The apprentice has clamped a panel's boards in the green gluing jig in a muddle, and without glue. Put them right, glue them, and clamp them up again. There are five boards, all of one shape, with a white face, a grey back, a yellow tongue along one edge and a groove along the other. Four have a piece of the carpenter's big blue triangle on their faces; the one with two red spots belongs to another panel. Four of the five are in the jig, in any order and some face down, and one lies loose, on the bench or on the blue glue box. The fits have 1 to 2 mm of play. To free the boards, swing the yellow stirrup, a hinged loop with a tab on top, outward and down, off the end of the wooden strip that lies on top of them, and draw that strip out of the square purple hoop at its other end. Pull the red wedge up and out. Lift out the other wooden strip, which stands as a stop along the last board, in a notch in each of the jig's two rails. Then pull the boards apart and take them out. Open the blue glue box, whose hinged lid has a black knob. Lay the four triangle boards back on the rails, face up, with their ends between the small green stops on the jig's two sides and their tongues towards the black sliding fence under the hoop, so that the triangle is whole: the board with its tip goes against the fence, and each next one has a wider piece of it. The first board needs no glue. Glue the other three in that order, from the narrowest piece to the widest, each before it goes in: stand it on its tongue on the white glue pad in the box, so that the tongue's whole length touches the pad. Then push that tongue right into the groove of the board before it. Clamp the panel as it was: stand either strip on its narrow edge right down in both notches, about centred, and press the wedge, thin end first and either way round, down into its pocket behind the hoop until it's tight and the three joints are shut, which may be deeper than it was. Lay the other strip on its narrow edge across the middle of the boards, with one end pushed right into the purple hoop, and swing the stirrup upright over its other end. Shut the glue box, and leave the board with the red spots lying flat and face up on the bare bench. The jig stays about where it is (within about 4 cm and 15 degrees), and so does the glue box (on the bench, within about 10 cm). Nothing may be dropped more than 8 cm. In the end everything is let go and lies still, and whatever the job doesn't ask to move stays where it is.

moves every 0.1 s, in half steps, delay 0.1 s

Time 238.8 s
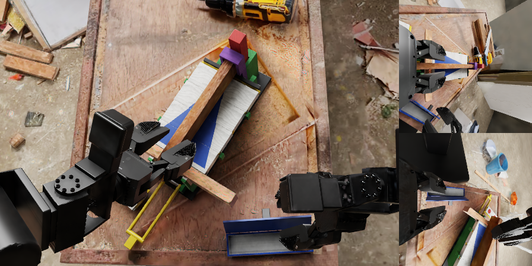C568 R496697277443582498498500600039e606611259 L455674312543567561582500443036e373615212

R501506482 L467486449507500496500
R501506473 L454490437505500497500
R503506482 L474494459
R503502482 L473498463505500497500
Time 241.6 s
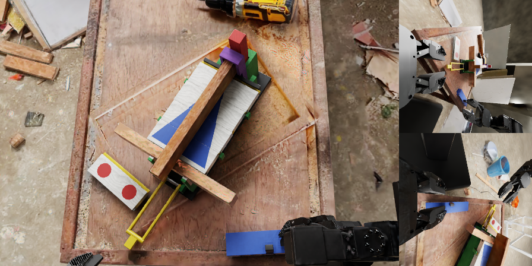C568 R497703262443582498498500600039e607613254 L421698262554537576582500442036e368604180

R499504498 L497520497
R499504498 L499516498
L500512500
L501512498
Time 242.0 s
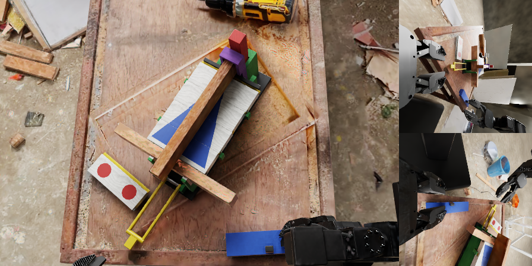C568 R497704262443582498498500600039e607613254 L421702262553538576582500443036e370608179

L498512499
L498508499
L500504500
hold
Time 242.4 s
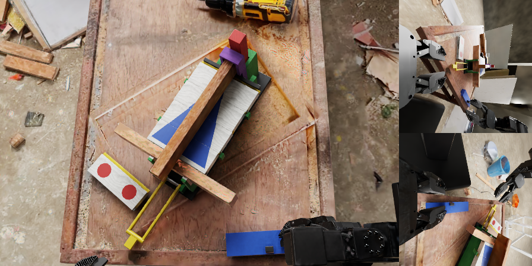C568 R497704262443582498498500600039e607614254 L421704262553538576582500442036e370610179

hold
hold
hold
R513474506 L501500504502500499464
R524446509 L504502509501500498464
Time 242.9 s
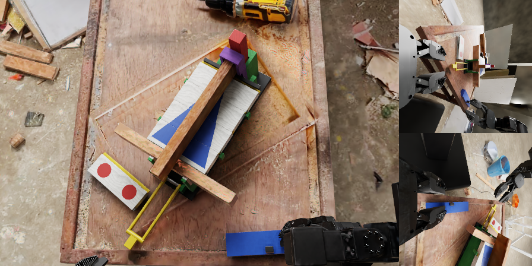C568 R497702261443582498498501600039e608611254 L421704262553537576582500443028e371610179

R526434518 L505502510500500500473
R523434527 L506502514500500500493
R526436539 L509502519
R528440541 L511504520
